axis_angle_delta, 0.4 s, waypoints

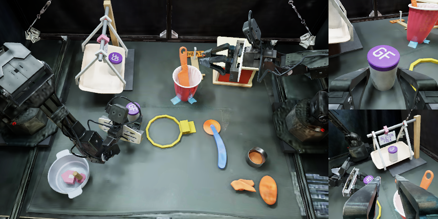R 89 -106 260, 25 96 -14, 94 -28 -20, 22. L 29 114 33, 87 -36 -35, -38 -93 1, 45. Camera -427 -3 812, 52 1 -85, 3 -100 0

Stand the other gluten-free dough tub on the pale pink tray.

right position: 0.0 0.0 0.0; rotation: -0.35 0.39 -0.85 0.2; gripper: 2.2
left position: 0.1 1.9 5.0; rotation: 0.45 -0.11 0.88 4.9; gripper: 0.0
